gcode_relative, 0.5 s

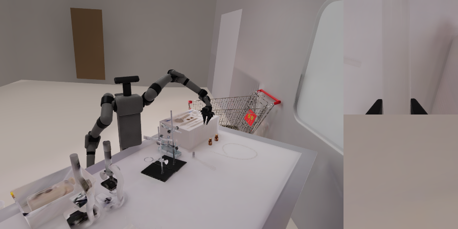R 213 -396 -319, 53 -22 -82, 27 -87 41, 89. L 304 522 216, 34 -41 -85, -77 -64 0, 17. Base. Camera 1619 -437 874, -84 42 -34, 45 89 0

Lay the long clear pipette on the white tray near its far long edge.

T2 G91 G1 X-90.6 Y28.0 Z0.9 A1.2 B-0.2 C-13.6 S8.9
